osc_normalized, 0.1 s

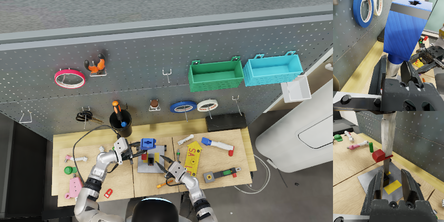R 274 27 144, 54 82 -18, 83 -55 0, 28. L 310 89 219, 44 -87 -23, -90 -44 -5, 24. Camera 75 -10 1257, 36 2 -93, 8 -100 1

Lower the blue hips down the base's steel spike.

[0.000, 0.000, 0.000, 0.000, 0.000, 0.000, 0.33, 0.000, -0.004, -0.013, 0.000, 0.000, 0.000, 1.00]
